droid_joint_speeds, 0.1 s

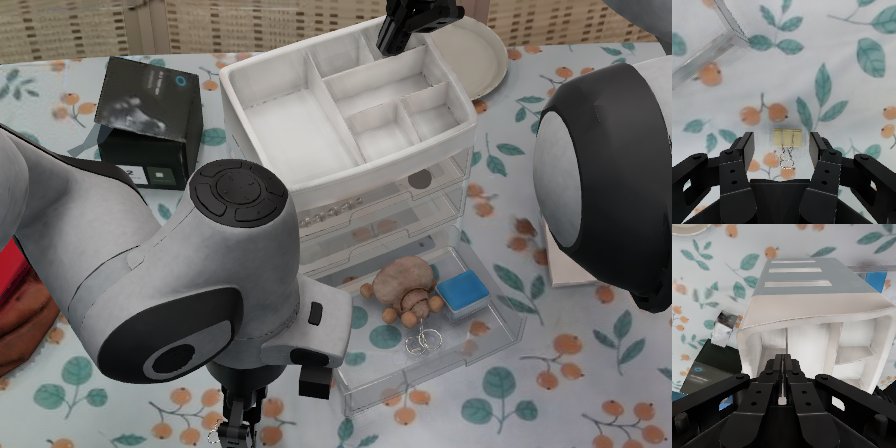R joints 8 30 -2 -81 22 104 23, 663 -83 251, -15 34 -93, -92 -38 0, 2. L joints 43 18 -64 -151 42 152 -2, 368 65 50, 0 4 -100, -98 18 1, 50. Camera -121 2 965, 61 -2 -79, -4 -100 0

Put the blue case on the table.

[0.00, 0.00, 0.00, 0.00, 0.00, 0.01, 0.00, 0.99, 0.76, -0.16, -1.04, 0.18, -0.51, -0.27, 0.10, 0.42]
